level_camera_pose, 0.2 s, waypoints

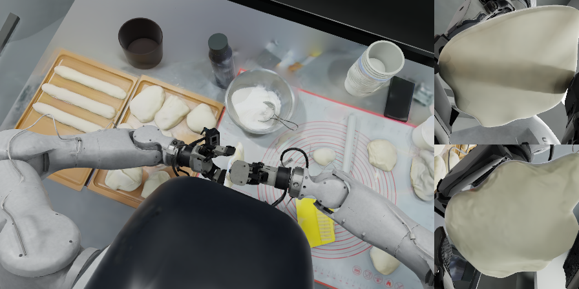R 44 804 140, -95 17 24, -25 -92 -32, 105. L 42 805 141, 95 -17 -27, 1 -83 56, 99. Camera 1024, 0 97 24, 100 0 0
R511701285405517524475408468105 L511701285595483473501417556099

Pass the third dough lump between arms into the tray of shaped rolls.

R513701284405517524475408468119 L509702286595483473501417556093
